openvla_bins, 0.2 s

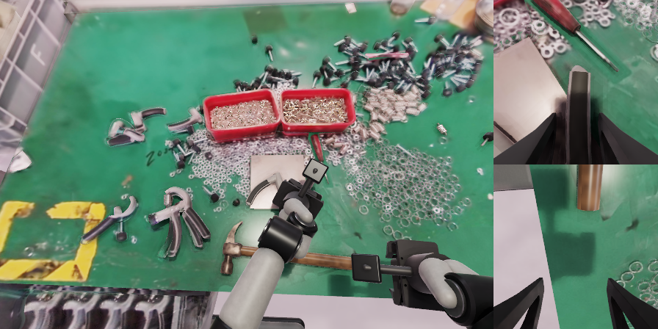R 284 210 488, 3 39 92, 9 -92 39, 55. L 150 66 652, 41 -24 88, 83 49 -25, 37. Camera 654, -3 -39 -92

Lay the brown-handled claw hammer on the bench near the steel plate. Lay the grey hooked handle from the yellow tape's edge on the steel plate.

128 128 128 128 128 128 160 129 128 128 128 129 128 107
